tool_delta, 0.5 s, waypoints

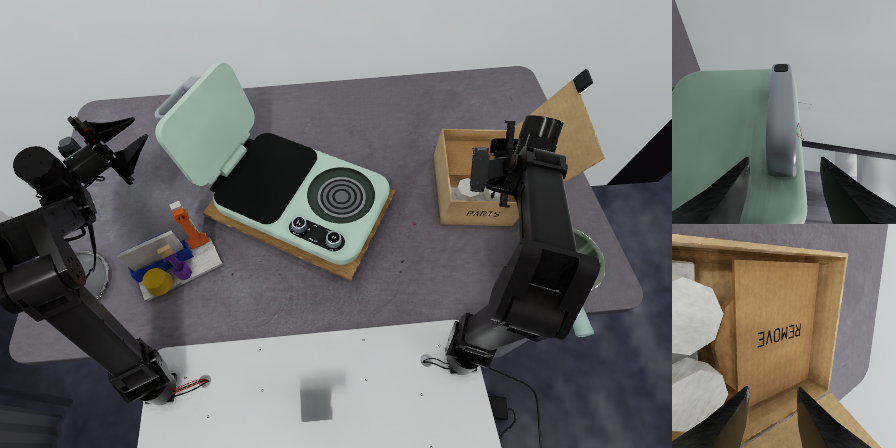R 339 698 553, 2 75 67, 2 -67 75, 29. L -414 604 569, 70 -7 71, -19 -98 10, 43. Camera 865, -1 87 50, 100 1 0

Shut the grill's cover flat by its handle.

R500500500500500500501 L496496548498498495501
